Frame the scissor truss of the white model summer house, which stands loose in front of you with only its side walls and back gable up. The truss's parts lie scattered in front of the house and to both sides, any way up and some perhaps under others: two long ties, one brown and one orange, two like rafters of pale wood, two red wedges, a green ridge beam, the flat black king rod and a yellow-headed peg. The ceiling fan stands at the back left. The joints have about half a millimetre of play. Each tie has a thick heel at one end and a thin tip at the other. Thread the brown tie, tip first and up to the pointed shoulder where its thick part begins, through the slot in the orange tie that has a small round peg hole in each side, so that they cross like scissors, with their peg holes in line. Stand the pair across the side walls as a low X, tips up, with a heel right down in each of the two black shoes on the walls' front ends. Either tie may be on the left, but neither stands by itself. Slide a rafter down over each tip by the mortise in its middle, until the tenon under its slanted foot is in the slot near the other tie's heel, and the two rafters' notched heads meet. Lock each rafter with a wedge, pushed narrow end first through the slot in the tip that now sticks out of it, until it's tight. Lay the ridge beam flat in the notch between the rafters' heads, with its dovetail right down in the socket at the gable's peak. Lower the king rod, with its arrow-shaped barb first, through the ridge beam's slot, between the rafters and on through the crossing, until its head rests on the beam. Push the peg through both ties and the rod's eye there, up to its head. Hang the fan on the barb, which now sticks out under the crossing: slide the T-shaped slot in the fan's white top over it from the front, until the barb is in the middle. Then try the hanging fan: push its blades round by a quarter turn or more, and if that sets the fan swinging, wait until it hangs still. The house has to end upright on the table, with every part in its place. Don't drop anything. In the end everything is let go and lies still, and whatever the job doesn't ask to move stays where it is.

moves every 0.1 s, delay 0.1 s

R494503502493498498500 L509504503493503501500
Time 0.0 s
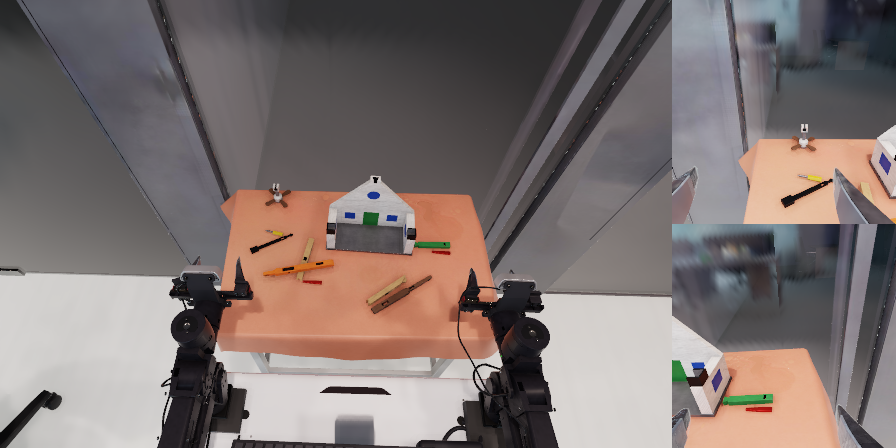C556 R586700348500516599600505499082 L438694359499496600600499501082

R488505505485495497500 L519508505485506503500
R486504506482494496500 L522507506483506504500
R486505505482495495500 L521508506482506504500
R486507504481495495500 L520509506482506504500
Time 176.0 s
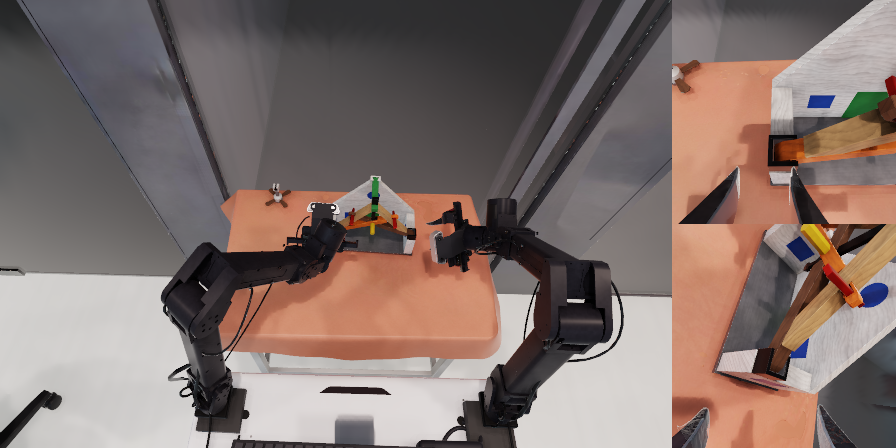C556 R566715386440564548483431570060 L494720395505554584600500494029

L475505524512501499500
L475506524511502499500
L475505524511502499500
L474504524511501499500
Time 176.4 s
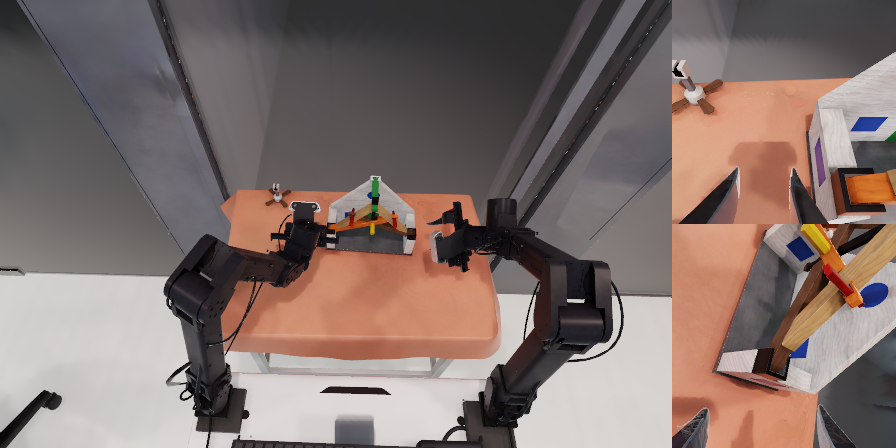C556 R566715386440564548483431570060 L483725403506544589600500494029

L474504523511501499500
L475504523512502499500
L474505523512502499500
L475503523512501499500
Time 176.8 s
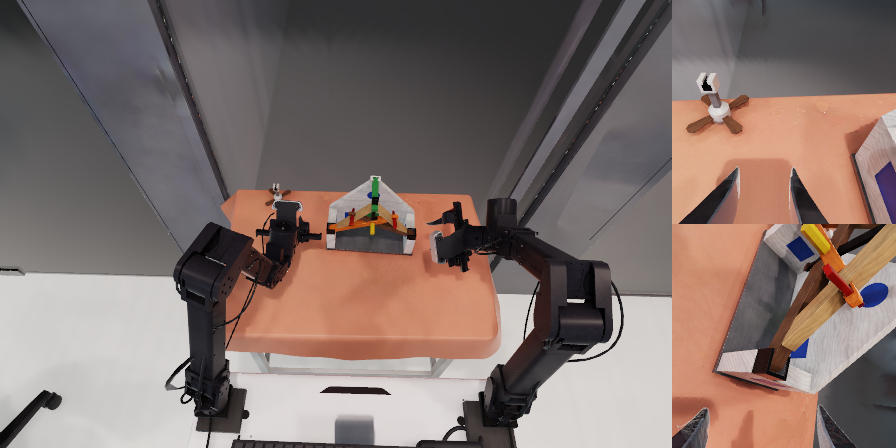C556 R566715386440564548483431570060 L472729412506535594600500494029

L477503525511501499500
L480502528510502499500
L483502527509502499500
L490498518507501500500
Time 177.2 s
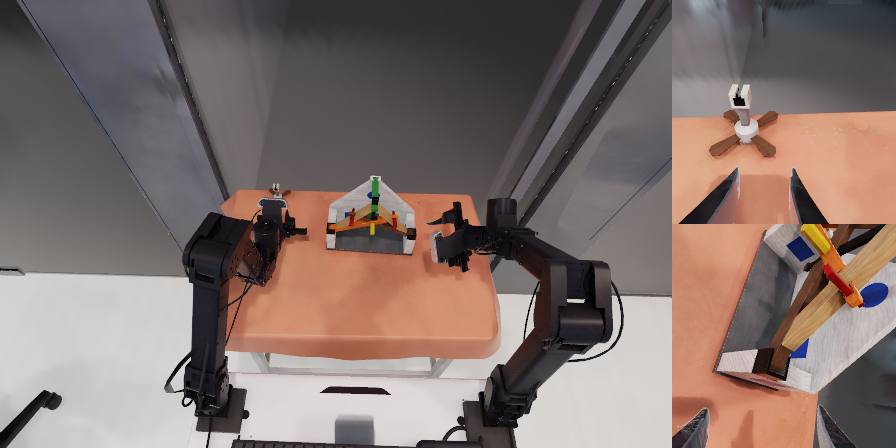C556 R566715386440564548483431570060 L463734421506525597600499494029

L494498515506501500500
L495498517506501500500
L493500516504501500500
L494499513504500500500
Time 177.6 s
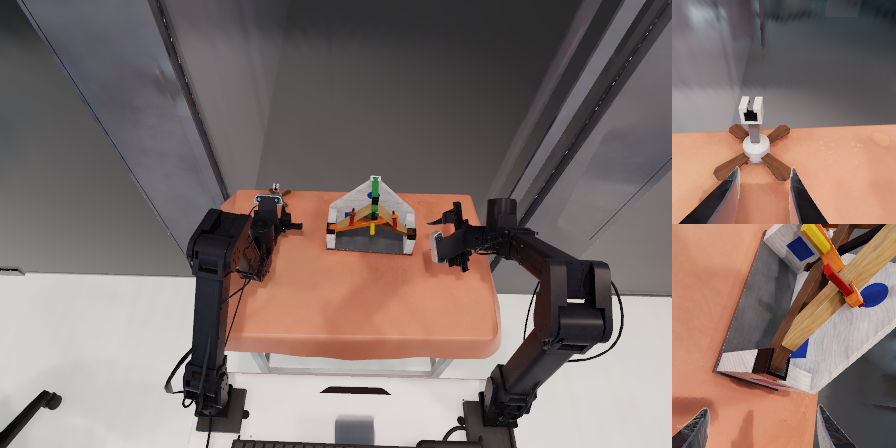C556 R566715386440564548483431570060 L460736428507521598600499493029

L496498511504501500500
L497498509503501500500
L498497508503501500500
L497498508503500500500
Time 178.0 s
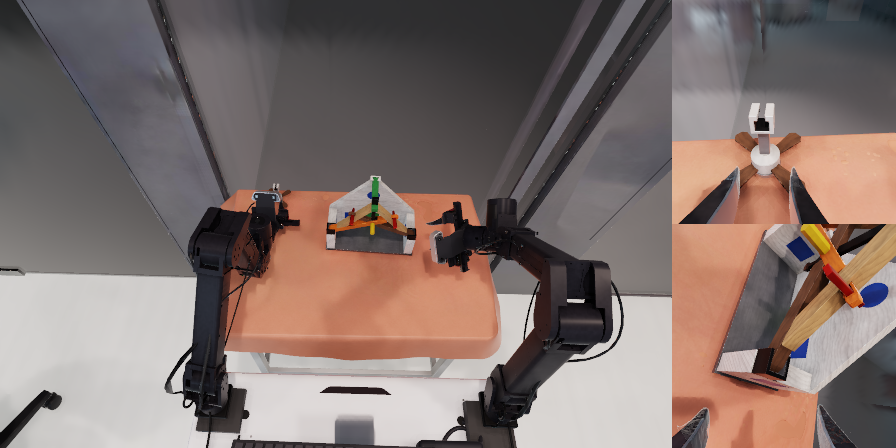C556 R566715386440564548483431570060 L458737431507519598600499493029

L497499508
L497497508503501500500
L499497505503501500500
L500497502
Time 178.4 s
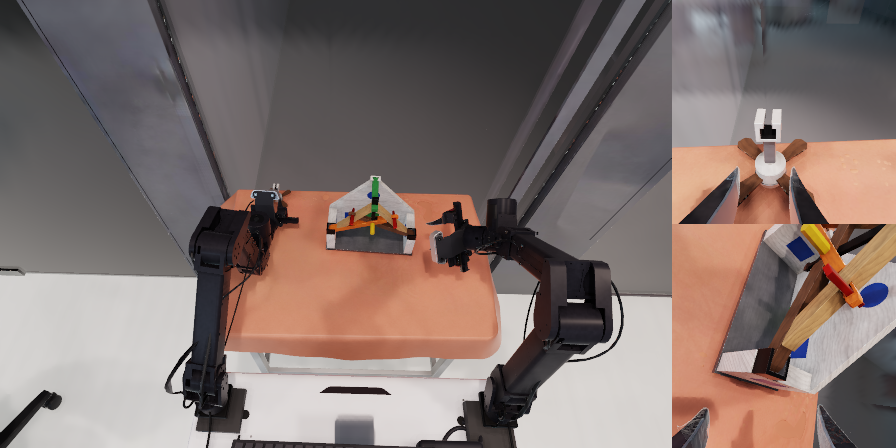C556 R566715386440564548483431570060 L457737434507518598600498493029

L500495501
L500494502
L500495502
L500495501
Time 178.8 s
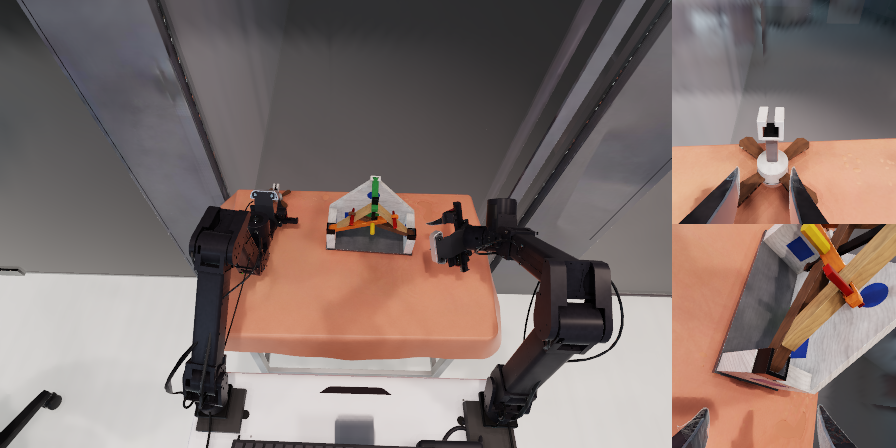C556 R566715386440564548483431570060 L457738434507517598600498493029

L500496501
hold
hold
hold
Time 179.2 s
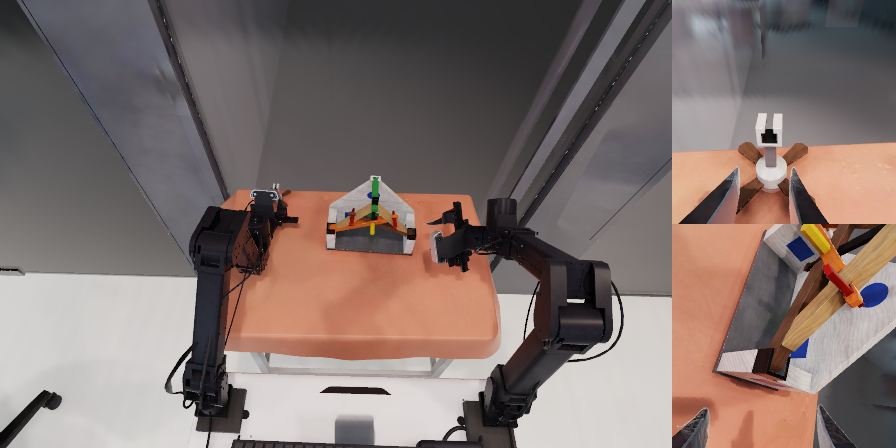C556 R566715386440564548483431570060 L457737434507516598600499493029

L501501507500501501500
L502503513500502501500
L502505511
L502507508
L501506508499501500500
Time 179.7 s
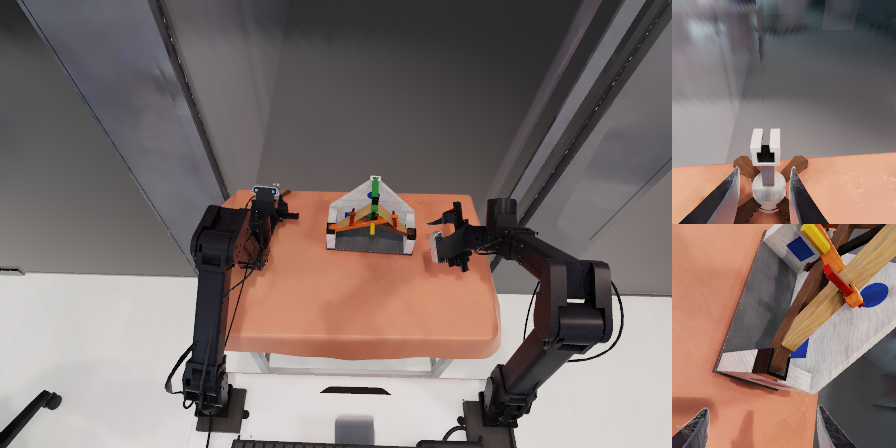C556 R566715386440564548483431570060 L458737438509514599600499491029

L501505508
L501504505
L500504505
L500504506
